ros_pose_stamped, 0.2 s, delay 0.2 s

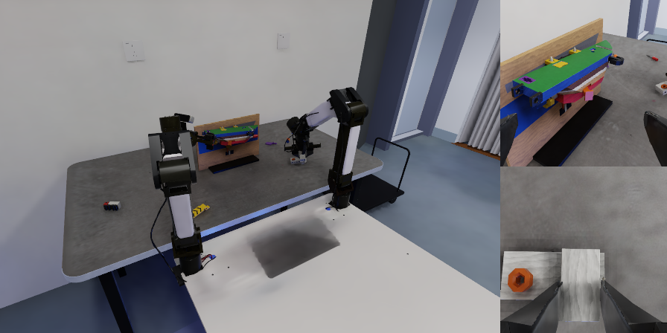R 330 -381 44, 34 -39 -86, -58 -81 14, 25. L 342 102 252, 56 -80 -23, -82 -57 0, 88. Camera -577 430 666, 75 -43 -49, -50 -87 0
right_pose: {position: {x: 0.3296, y: -0.3810, z: 0.0439}, orientation: {x: 0.923, y: -0.277, z: 0.227, w: 0.141}}
right_gripper: {position: 0.0255}
left_pose: {position: {x: 0.3424, y: 0.1024, z: 0.2515}, orientation: {x: 0.694, y: -0.363, z: 0.552, w: 0.287}}
left_gripper: {position: 0.0877}

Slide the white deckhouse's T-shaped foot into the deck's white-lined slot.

right_pose: {position: {x: 0.3592, y: -0.3369, z: 0.1090}, orientation: {x: 0.940, y: -0.218, z: 0.247, w: 0.093}}
right_gripper: {position: 0.0000}
left_pose: {position: {x: 0.3425, y: 0.1026, z: 0.2514}, orientation: {x: 0.694, y: -0.363, z: 0.551, w: 0.287}}
left_gripper: {position: 0.0882}
